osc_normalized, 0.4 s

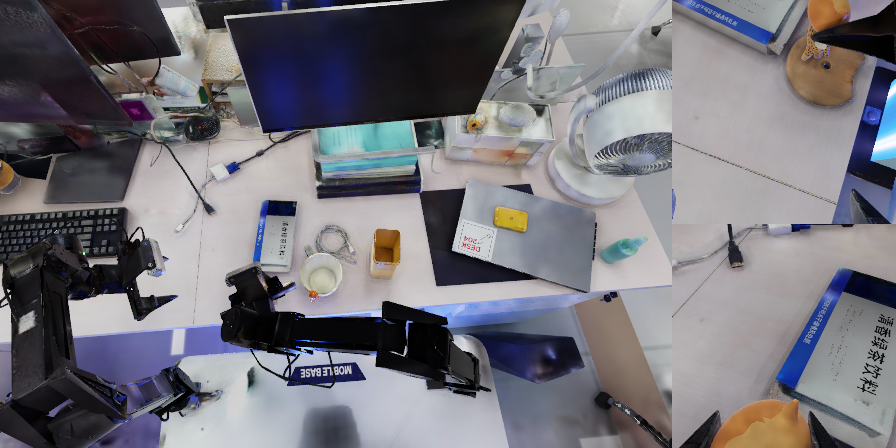R 236 148 86, 83 30 -47, 35 -94 2, 40. L 228 314 156, 22 -58 -79, -93 -36 1, 87. Camera 3 -45 890, 40 -1 -91, -6 -100 -2

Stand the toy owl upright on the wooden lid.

[-0.010, 0.003, -0.011, 0.001, 0.000, 0.013, -0.42, 0.000, 0.000, 0.000, 0.000, 0.000, 0.000, -1.00]
